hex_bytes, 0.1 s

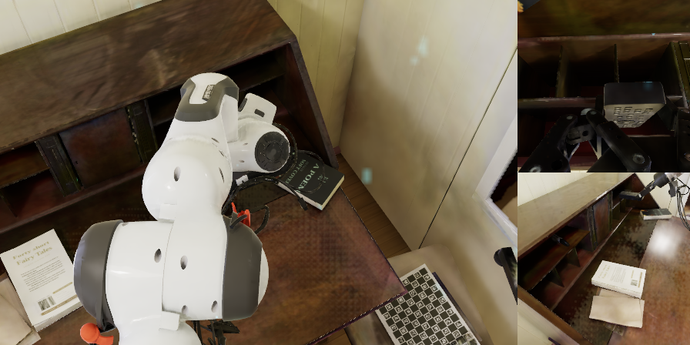R -91 1029 811, -33 67 67, -90 0 -44, 59. Camera 1198, 0 83 56, 100 0 0

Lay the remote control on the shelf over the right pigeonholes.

7927FB888800800800C66
